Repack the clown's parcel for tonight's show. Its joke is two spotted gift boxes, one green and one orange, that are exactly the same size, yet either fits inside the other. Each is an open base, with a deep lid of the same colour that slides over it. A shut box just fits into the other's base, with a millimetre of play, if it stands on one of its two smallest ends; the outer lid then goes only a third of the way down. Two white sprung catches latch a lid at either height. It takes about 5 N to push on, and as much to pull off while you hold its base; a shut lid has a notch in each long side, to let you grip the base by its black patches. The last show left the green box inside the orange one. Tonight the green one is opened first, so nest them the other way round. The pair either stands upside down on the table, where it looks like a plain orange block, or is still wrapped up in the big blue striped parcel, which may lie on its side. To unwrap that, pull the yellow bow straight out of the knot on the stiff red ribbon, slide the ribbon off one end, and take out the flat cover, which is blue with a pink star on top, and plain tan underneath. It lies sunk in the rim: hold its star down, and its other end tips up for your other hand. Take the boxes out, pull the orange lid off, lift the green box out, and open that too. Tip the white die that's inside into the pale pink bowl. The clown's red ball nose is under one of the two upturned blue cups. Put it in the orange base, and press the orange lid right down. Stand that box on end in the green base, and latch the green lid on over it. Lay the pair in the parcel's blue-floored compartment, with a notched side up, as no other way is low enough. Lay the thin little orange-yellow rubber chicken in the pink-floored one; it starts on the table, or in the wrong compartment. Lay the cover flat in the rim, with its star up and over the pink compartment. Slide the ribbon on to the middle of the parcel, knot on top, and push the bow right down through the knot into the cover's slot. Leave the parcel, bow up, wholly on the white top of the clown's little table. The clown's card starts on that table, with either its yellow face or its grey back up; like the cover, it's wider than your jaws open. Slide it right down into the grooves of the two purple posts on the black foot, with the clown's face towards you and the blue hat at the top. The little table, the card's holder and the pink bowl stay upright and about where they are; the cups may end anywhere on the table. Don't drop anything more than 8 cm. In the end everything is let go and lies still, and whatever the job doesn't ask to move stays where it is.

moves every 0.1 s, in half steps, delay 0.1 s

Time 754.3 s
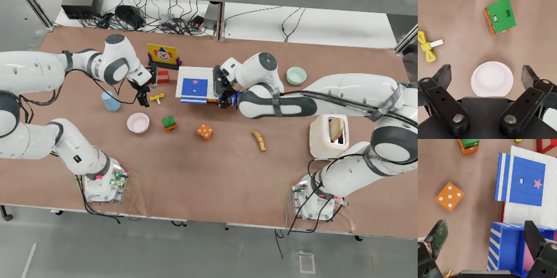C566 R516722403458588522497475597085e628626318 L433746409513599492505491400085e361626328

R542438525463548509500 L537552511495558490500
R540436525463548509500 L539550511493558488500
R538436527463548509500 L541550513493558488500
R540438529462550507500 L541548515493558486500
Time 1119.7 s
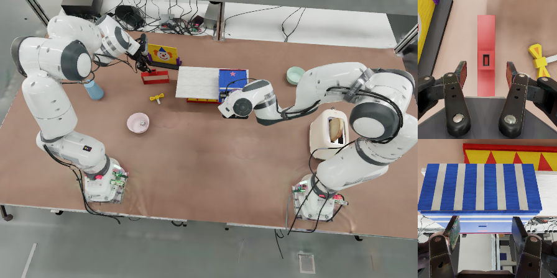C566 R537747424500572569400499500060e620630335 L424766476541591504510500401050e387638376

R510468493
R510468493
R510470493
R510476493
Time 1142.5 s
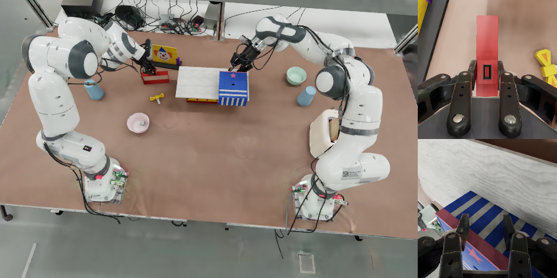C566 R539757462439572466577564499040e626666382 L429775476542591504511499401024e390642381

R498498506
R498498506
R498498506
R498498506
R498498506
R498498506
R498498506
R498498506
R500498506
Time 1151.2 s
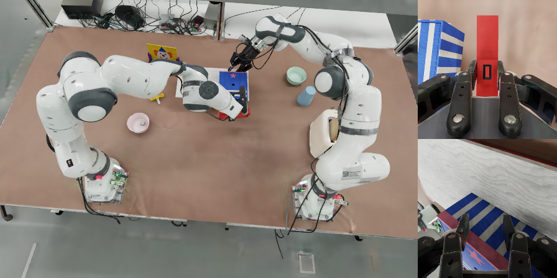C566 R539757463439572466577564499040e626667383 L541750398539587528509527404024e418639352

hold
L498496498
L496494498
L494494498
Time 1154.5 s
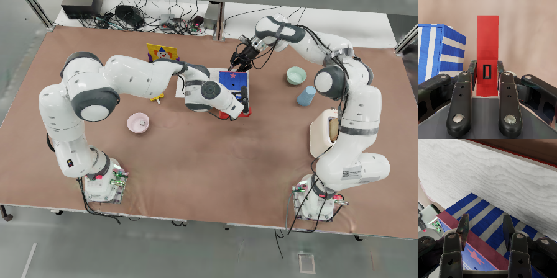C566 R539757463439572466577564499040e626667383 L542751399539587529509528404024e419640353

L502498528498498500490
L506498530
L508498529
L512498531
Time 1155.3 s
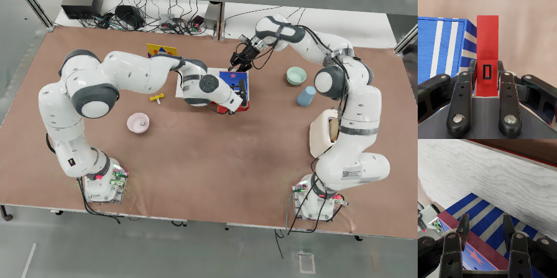C566 R539757463439572466577564499040e626667383 L540749407539587531511528405024e417640355

L509510511
L503510512
L499510510
L493510509
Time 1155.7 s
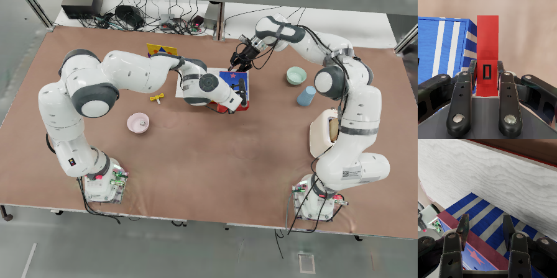C566 R539757463439572466577564499040e626667383 L540749407539587530511528405024e417640355

L494510506
L496510504
L496510502
L498510502
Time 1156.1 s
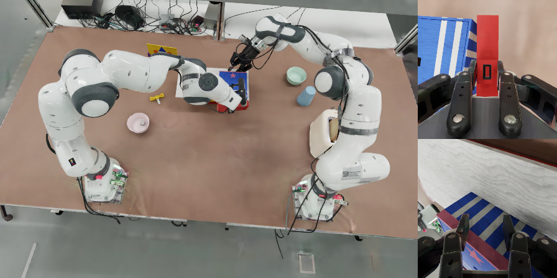C566 R539757463439572466577564499040e626667383 L539749408538587531511529405024e417640356

L498510502
L498510502
L498510502
L498510502
L498510500
L498510500
L500508498
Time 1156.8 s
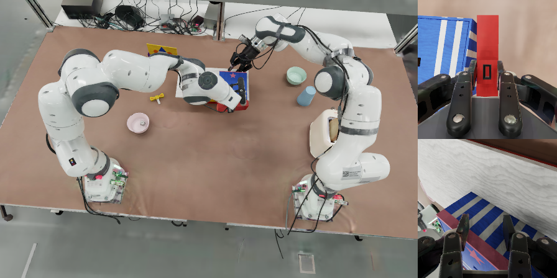C566 R539757463439572466577564499040e626667383 L539749408539587529510528404024e417640356

L502506498
L502504498
L502504498
L502504498
L502504498
L502504498
L502504498
L502504498
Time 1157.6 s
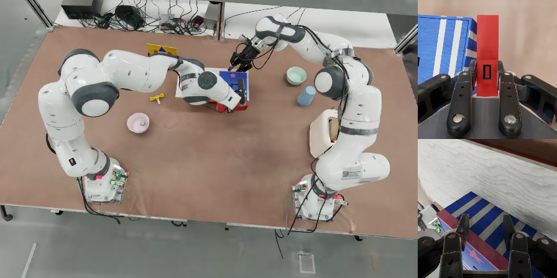C566 R539757463439572466577564499040e626667383 L539750408539588529510527404024e417640356

L504504498
L504502500
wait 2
L504502500
L504502500
L500494502
L498488502502502502490
L494482502
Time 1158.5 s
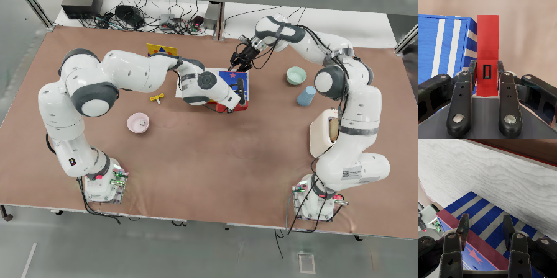C566 R539757463440572466577564499040e626667383 L539750408539588529510527404024e417640356

L492476503502504502490
L490472507498504502490
L489470511494506500490
L487470515488508501490
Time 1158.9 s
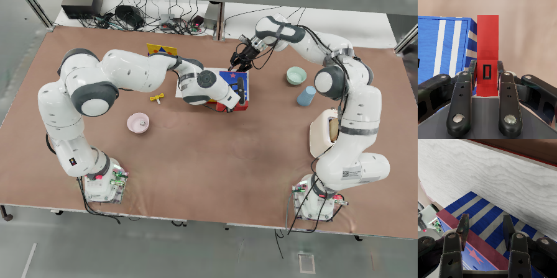C566 R539757463440572466577564499040e626667383 L538749409539588527507526404024e416640357

L487472517486508501490
L489474519486508503490
L491476519486508503490
L496476520484506503490
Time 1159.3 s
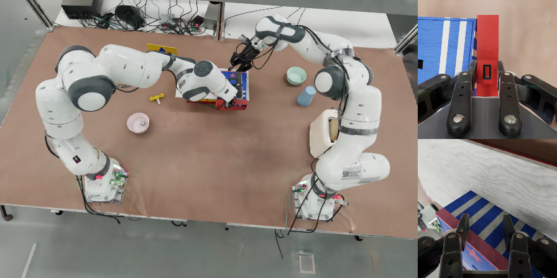C566 R539757463440572466577564499040e626667383 L537748411541589519503519402024e414639360

L498476522484508503490
L502476524484508503490
L510476525482508501490
L516474525482508499490
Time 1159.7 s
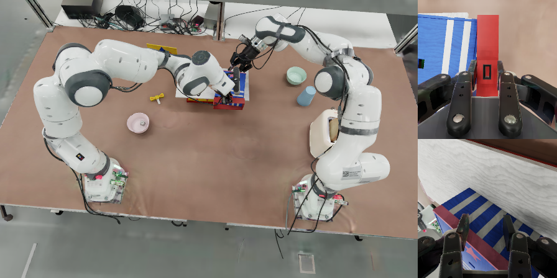C566 R539757463439572467577564499040e626667383 L534747413540591509498511401024e411639363

L520476527482508497490
L524478528484506497490
L526478532486504497490
L528478530490502497490
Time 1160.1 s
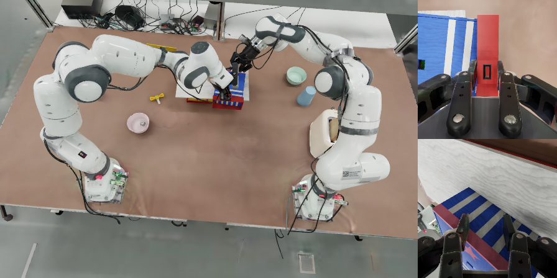C566 R539757463439572467577564499040e626667383 L532746415539592500495502400024e410640366

L532476532492502497490
L533474534494500496490
L531474534496500496490
L528474532
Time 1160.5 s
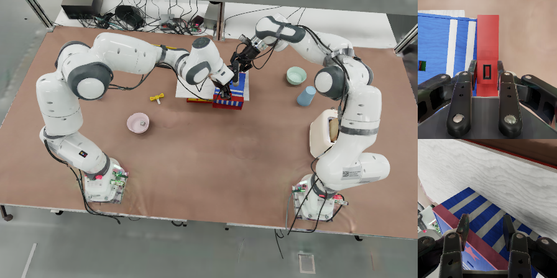C566 R539757463439572467577564499040e626667383 L533746416538592495494498400024e410642369

R500500496 L526474532
R500500496 L524474530
R500500496 L524474530
R500500496 L522472530
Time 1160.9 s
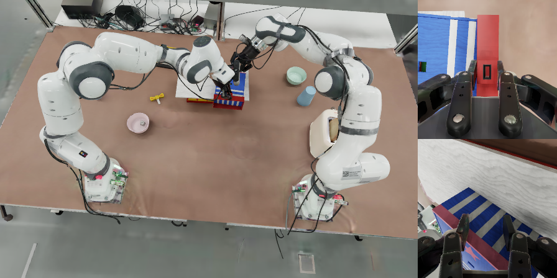C566 R539757464439572467577564499040e626667383 L534747416538592494493497400024e411642370

R500500496 L522472528
R500500496 L522472528
R500500496 L522472528
R500500496 L522472528
R500500496 L522472528
R500500496 L522474528
L516482521
L511492507
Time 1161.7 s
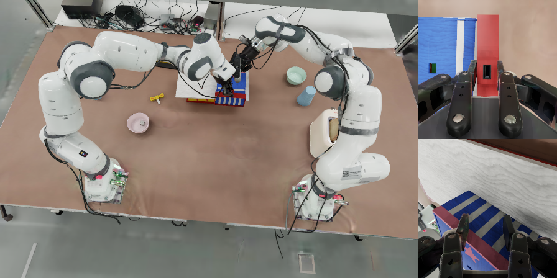C566 R539757463440572466577564499040e626667383 L536744420540591495494497400024e411643371

L506500500
L504500498
L502500498
L502498498
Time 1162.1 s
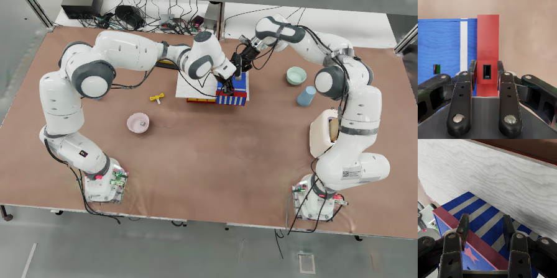C566 R539757463440572466577564499040e626667383 L536743421540591495494497400024e411644371

L502498496
L502498496
L502498496
L502498496
L502498496
L502498496
L502500496
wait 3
L500502504
L503502512
L504504520
L504504528
L503506536
L503506540
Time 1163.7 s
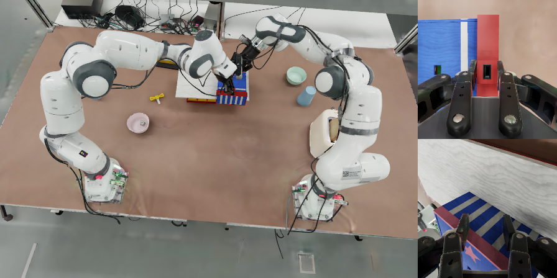C566 R539757463439572466577564499040e626666383 L537743421541591494494496400024e412644372

L501506542
L501504540
L499504536
L499502536
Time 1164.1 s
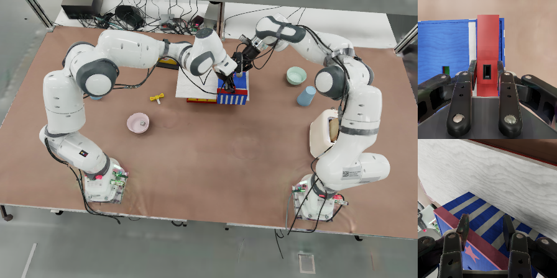C566 R539757463439572466577564499040e626666383 L538744425541591493494495400024e412646374

L499502536506502504490
L497502536506502504490
L498502530506500502490
L498500526
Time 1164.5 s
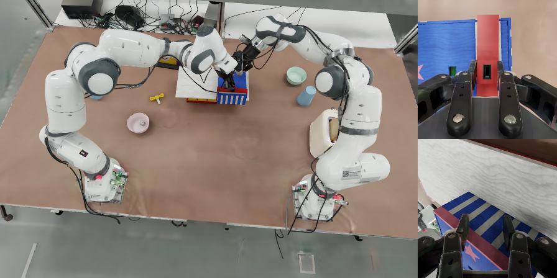C566 R539757463439572466577564499040e626666383 L538744427540591493493496400024e413647376

L498500522
L498498520
L498498520
L498498520
L498498520
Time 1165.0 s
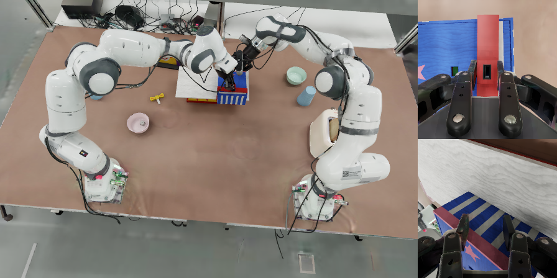C566 R539757463439572466577564499040e626666383 L538744428540591493494496400024e413648376

L497498516
L501498512
L502498506
L504498502
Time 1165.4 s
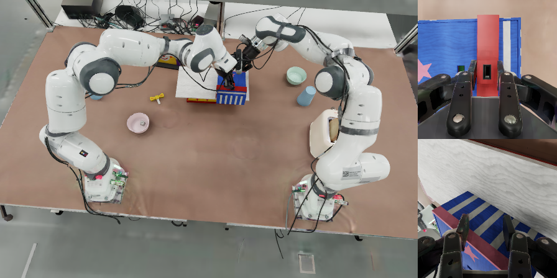C566 R539757463439572466577564499040e626666383 L537744430540592495494497400024e413648376

L504498502
L504498502
L505500510
L505500518
L506500524
L504500528502498502490
L504500526
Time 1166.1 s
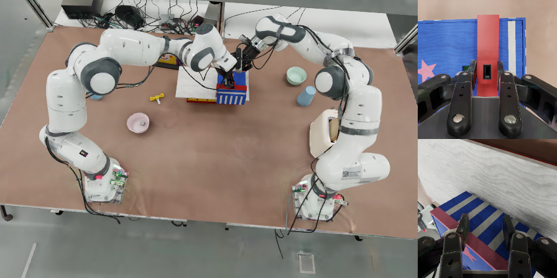C566 R539757463439572466577564499040e626666383 L537744432540592496494498400024e413649377

L504500522
L505500516
L505500514498498500490
L505502514
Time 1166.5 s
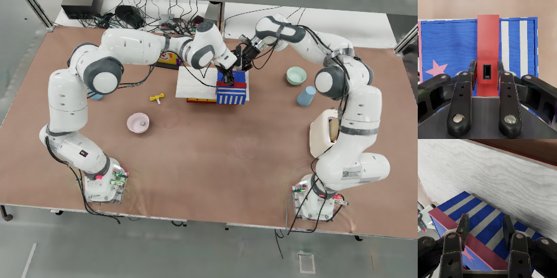C566 R539757463439572466577564499040e626666383 L537744436540592497495499400024e414650378

L505502514498498502490
L503500508
L504500502
L504498498
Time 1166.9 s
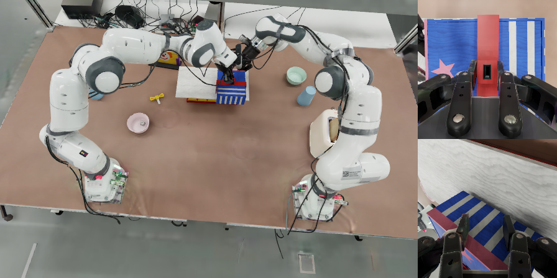C566 R539757463440572466577564499040e626666383 L537745439540592497495498400024e415651379

L504498494
L504498494
L504498494
L504498494
L504498494
R498472504 L504498494
R499442510 L504498494
R501414514 L504500494
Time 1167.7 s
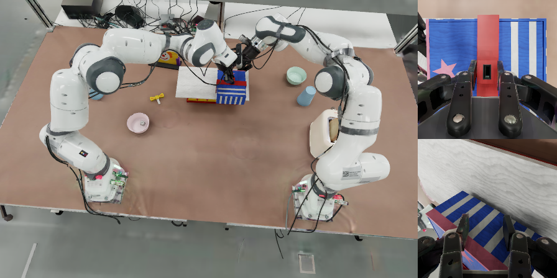C566 R539756463440572466577564499040e626666382 L538745439539592497495498400024e415652379

R504394520 L502502494
R505412516 L499504492
R526426494503506492500 L499504492
R548440474505506486500 L500504494
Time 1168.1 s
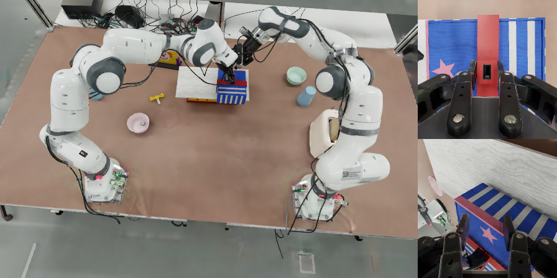C566 R538745465439571465576565501040e626664381 L538744439539592497495499400024e415652379

R565446457507506481500 L500502496
R582450440506506477500 L500502496
R593456429508506475500 L500502496
R600464422510506475500
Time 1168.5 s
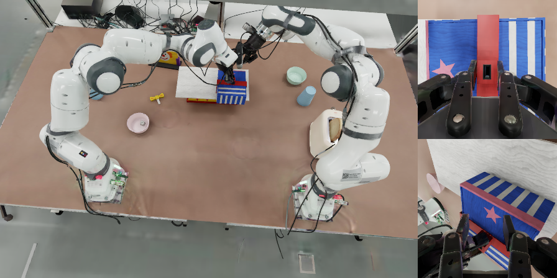C566 R543738461443575467579562503040e627656376 L538745438539592496495498400024e415652379

R585476435510506477500
R585482435512506477500 L498494502500498500490
R587484435514506477500 L496488506
R593482431516504477500 L495484512502498500490
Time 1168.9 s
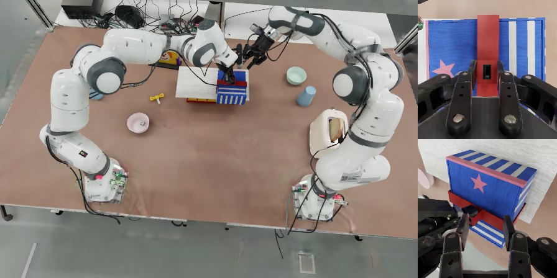C566 R553733452449580469584555503040e630645365 L538745438539592496495498400024e415652379

R582484442514504479500 L495484512
R586480439516502479500 L491486517504498500490
R588478439516502479500 L490488521
R593478435518502477500 L488490527504500500490
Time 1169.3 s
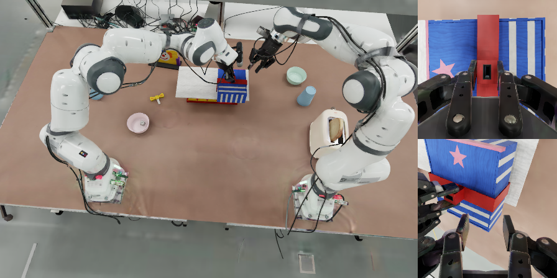C566 R562730444455585473588548505040e631637354 L538743440539592497496499400024e415652379

R580482444517504481500 L488490523
R584480442516504479500 L488492525506500500490
R588480439516502479500 L488494527
R593480435516502477500 L486496531506502500490
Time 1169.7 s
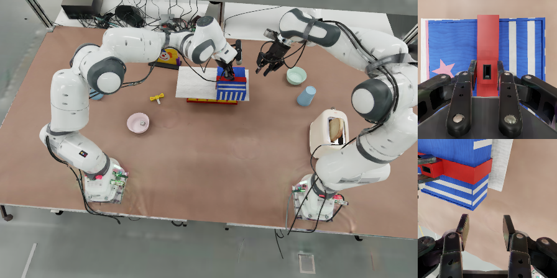C566 R571727437462589476591541507040e632631343 L537742443539592499497501400024e415652380

R580482446517502481500 L488496529
R582480444516502479500 L490498531506502500490
R586480441518502479500 L490500533506502498490
R593478437518502477500 L491500535506504498490
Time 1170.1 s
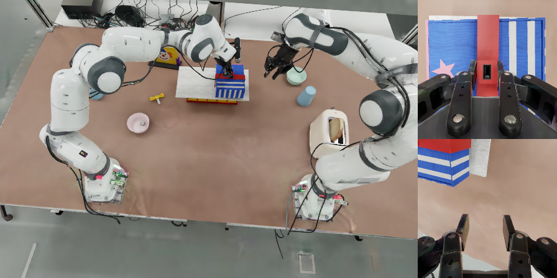C566 R580724429469593480594534509040e633627331 L536742447539592501498502400024e415652380

R580482446517502481500 L492500531506504498490
R582478444517502481500 L496504528506504498490
R586478439516502479500 L498508524506504498490
R593476435518502477500 L498510522506504498490
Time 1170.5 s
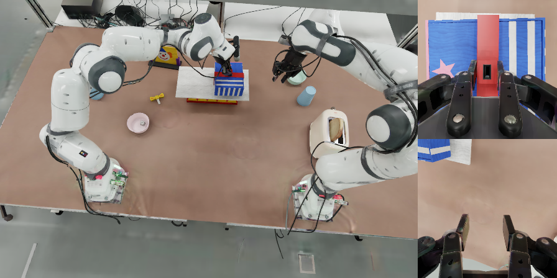C566 R589721422476596484596526510040e633625319 L535742450539592503499504400024e415653381

R582480444514502479500 L500510520504504498490
R584478440514502479500 L501510516504504496490
R587476435514502479500 L501510514504506496490
R593476433516502477500 L503512512504506496490
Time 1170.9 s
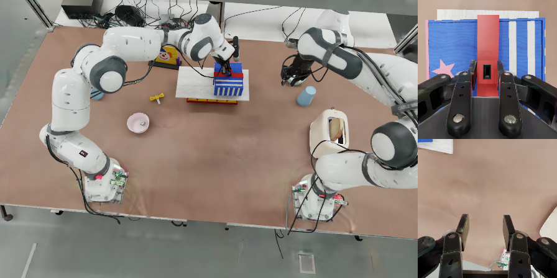C566 R598718414483598489598518511040e633625307 L534744451538592503499504400024e415654381

R582478442515502481500 L501510512506506496490
R576480444515502481500 L501506512506504496490
R568484451513500483500 L501502512506504496490
R565486457511500483500 L499500510504504496490
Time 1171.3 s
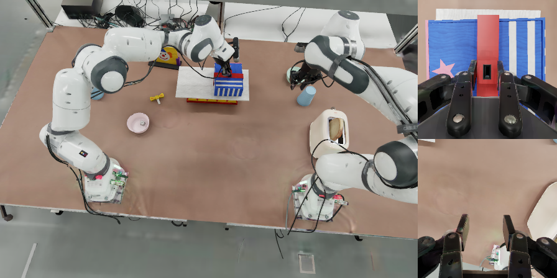C566 R606715407490599493599511511040e633627295 L534746451538592503499504400024e415654382

R559488463511500485500 L499500510504504496490
R554490470511502485500 L499500510504504496490
R550490474509502487500 L499500510504504496490
R546492476509502487500 L499500510504504496490
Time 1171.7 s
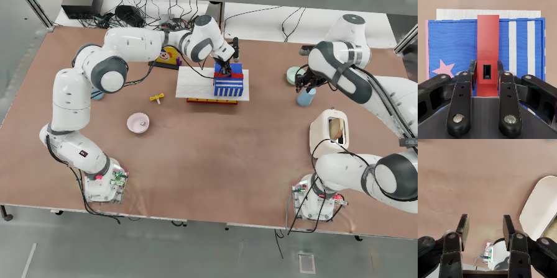C566 R611714403494600495599507512040e633629288 L535746451538592503499504400024e415655382

R545492479509502489500 L499500510504504496490
R543492479509502489500 L498500506504504498490
R543492479507502489500
R541492481507500489500
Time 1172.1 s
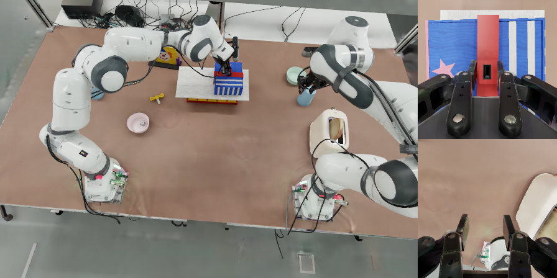C566 R613713400496600497599505512040e633630284 L534746453539592504498506400024e415655382

R535494485507500489500 L500498494
R531496490507502491500 L500498494
R529496492505502492500 L500498494
R528496494505502492500 L498500496
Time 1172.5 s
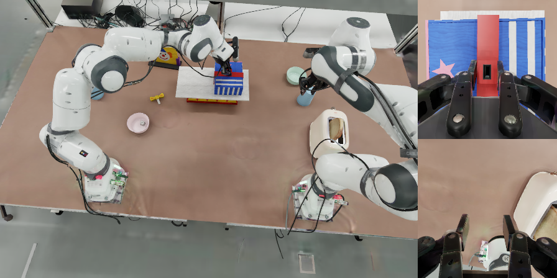C566 R614713399497600497599504512040e633631283 L535745453540592504497506400024e415655382

R528496494505502492500 L496500498
R528496494505502492500 L496502498
R528496494505502492500 L496502498
R528496494505502492500 L496502498
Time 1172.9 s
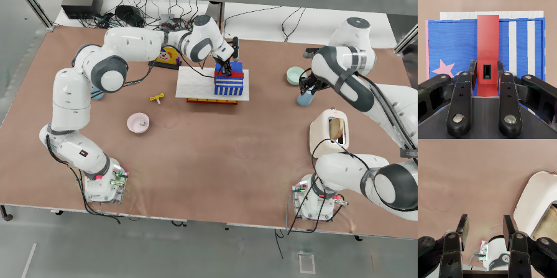C566 R615713399497600497599503512040e632631282 L535745453540592504497506400024e415655383

R522496494506502494500 L496500498
R514498495506500496500
R506498496
hold
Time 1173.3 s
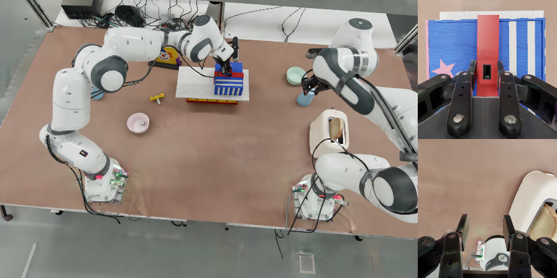C566 R618712398499600499599501511040e632632280 L535746453540592504497506400024e415655383

hold
R500502504
R500502504
R500502504
R500502504
R500502504
R500502504
R500502506
R500500506
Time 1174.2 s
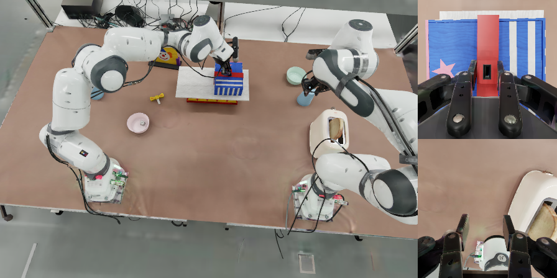C566 R618712398500600499599500512040e632632279 L535746453540592504497506400024e415655383

R500500504
hold
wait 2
L498498498500500500526
L498500498500500500526
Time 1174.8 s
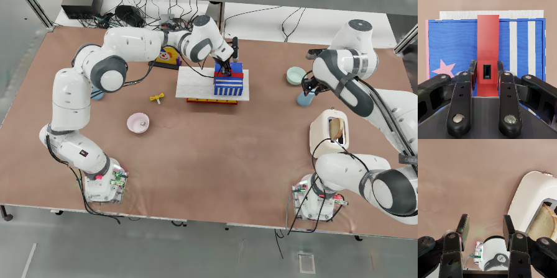C566 R618712398500600500599500512040e632632279 L535746453540592504497506400024e415655382

L500500500500500500526
L498504498498500500519
L496516496498500502507
L496524494
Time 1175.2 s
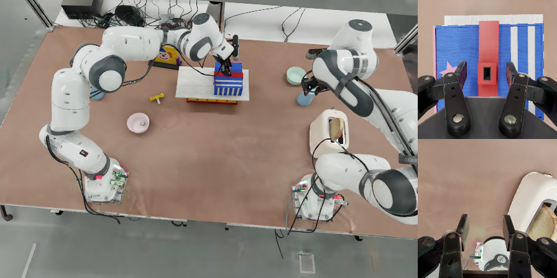C566 R618712398500600500599500512040e632632279 L535742453541591506497508400050e414654382

L496528494
L496528494
L496526494
L496526494
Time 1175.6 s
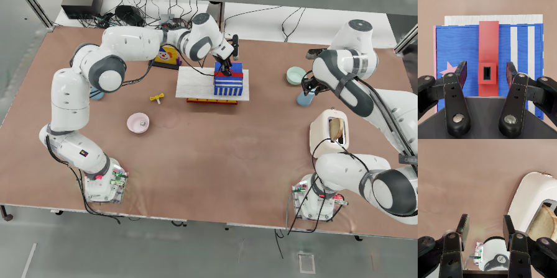C566 R618712398500600500599500512040e632632279 L535742453541591506497508400050e414653382

L496526494
L496526494
L496526494
L496524496
L486492499
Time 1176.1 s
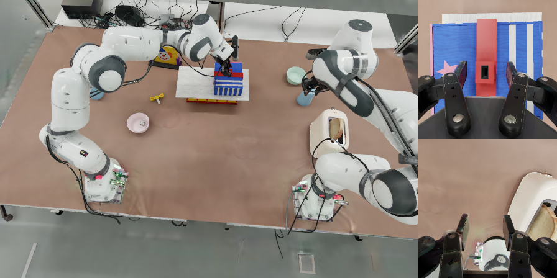C566 R618712398500600500599500512040e632632279 L534744452540591505496507400050e414653382

L476460502
L452440498494488502500
L429428489488478505500
L410442477481464507500
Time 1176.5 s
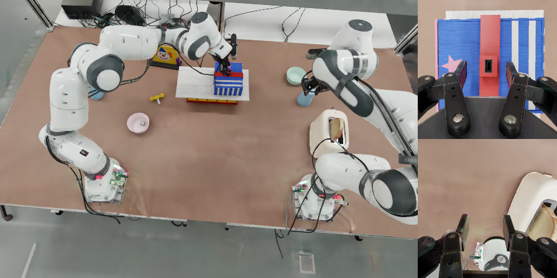C566 R618712398500600500599500512040e632632279 L531741454540592506499507400050e412651381

L403458469477454508500
L401476467475450508500
L403486467475448508500
L405494469475446508500
